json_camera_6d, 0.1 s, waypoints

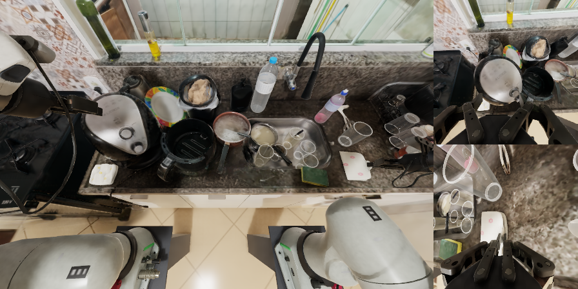R 733 97 717, -30 19 93, 93 27 25, 9. L -361 -89 415, 1 0 100, 100 2 -1, 88. Camera 716, 0 -49 -87
{"right": {"position": [0.733, 0.097, 0.717], "rotation": [0.205, -0.944, 0.257, 0.931, 0.269, 0.245], "gripper": 0.009}, "left": {"position": [-0.361, -0.089, 0.415], "rotation": [0.025, -1.000, -0.001, 1.000, 0.025, -0.014], "gripper": 0.088}}

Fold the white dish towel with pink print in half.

{"right": {"position": [0.730, 0.099, 0.715], "rotation": [0.205, -0.944, 0.259, 0.930, 0.270, 0.248], "gripper": 0.000}, "left": {"position": [-0.361, -0.089, 0.415], "rotation": [0.025, -1.000, -0.001, 1.000, 0.025, -0.014], "gripper": 0.088}}
